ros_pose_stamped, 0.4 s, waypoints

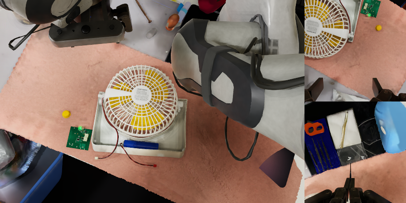R 537 6 79, 0 3 -100, -40 -91 -3, 4. L 506 262 117, -4 -1 -100, -44 90 1, 88. Camera 153 48 867, 34 8 -94, 32 -95 4
right_pose: {position: {x: 0.5367, y: 0.0059, z: 0.0793}, orientation: {x: -0.978, y: 0.207, z: 0.004, w: 0.015}}
right_gripper: {position: 0.0044}
left_pose: {position: {x: 0.5057, y: 0.2619, z: 0.1165}, orientation: {x: 0.226, y: -0.974, z: 0.000, w: 0.020}}
left_gripper: {position: 0.0878}

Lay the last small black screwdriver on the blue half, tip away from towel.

right_pose: {position: {x: 0.5889, y: 0.0289, z: 0.0724}, orientation: {x: -0.993, y: 0.122, z: 0.002, w: 0.001}}
right_gripper: {position: 0.0000}
left_pose: {position: {x: 0.4681, y: 0.3043, z: 0.1344}, orientation: {x: 0.285, y: -0.958, z: 0.001, w: -0.001}}
left_gripper: {position: 0.0876}
